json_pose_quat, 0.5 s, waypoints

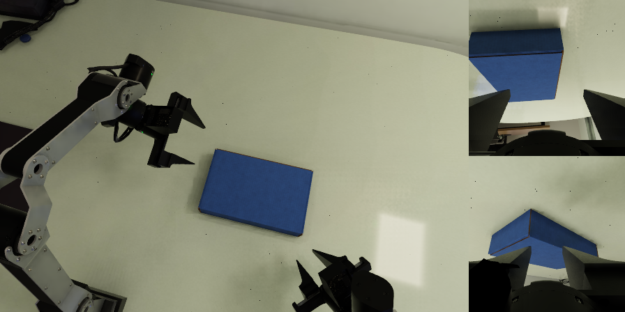R 208 -142 100, 51 50 -70, -70 71 -1, 39. L 389 154 145, 5 -68 -73, 100 0 7, 87. Camera 155 0 771, 34 9 -94, 24 -97 -1
{"right": {"position": [0.208, -0.142, 0.100], "rotation": [0.361, -0.351, 0.852, 0.144], "gripper": 0.039}, "left": {"position": [0.389, 0.154, 0.145], "rotation": [0.283, 0.666, 0.649, -0.236], "gripper": 0.087}}

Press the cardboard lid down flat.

{"right": {"position": [0.204, -0.149, 0.100], "rotation": [0.356, -0.352, 0.853, 0.145], "gripper": 0.040}, "left": {"position": [0.387, 0.162, 0.151], "rotation": [0.286, 0.665, 0.648, -0.236], "gripper": 0.088}}
